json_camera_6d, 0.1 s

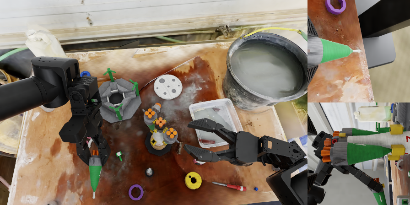R 96 91 553, -97 -23 10, -25 87 -43, 57. L -183 186 645, 7 87 49, -99 0 14, 41. Camera 761, 0 -44 -90
{"right": {"position": [0.096, 0.091, 0.553], "rotation": [-0.013, 0.443, 0.896, -0.250, 0.866, -0.432], "gripper": 0.057}, "left": {"position": [-0.183, 0.186, 0.645], "rotation": [-0.119, 0.498, -0.859, -0.991, -0.002, 0.136], "gripper": 0.041}}

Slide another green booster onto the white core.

{"right": {"position": [0.096, 0.091, 0.553], "rotation": [-0.013, 0.443, 0.897, -0.249, 0.867, -0.432], "gripper": 0.058}, "left": {"position": [-0.177, 0.164, 0.615], "rotation": [-0.237, 0.575, -0.783, -0.965, -0.048, 0.257], "gripper": 0.000}}
